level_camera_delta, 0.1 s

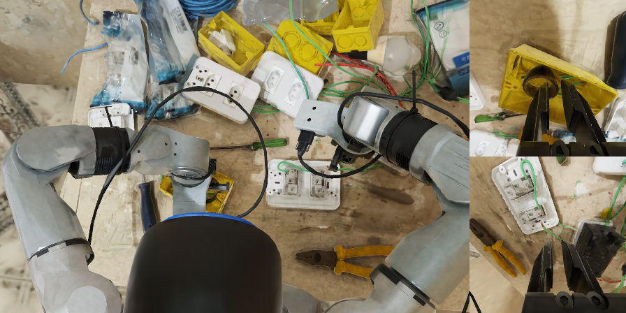R 174 791 250, 0 100 -1, 41 1 91, 12. L -64 852 211, 0 100 0, -100 0 4, 13. Camera 883, 0 95 30, 100 0 0

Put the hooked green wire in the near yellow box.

R500500500500500500499 L502499499499499499506
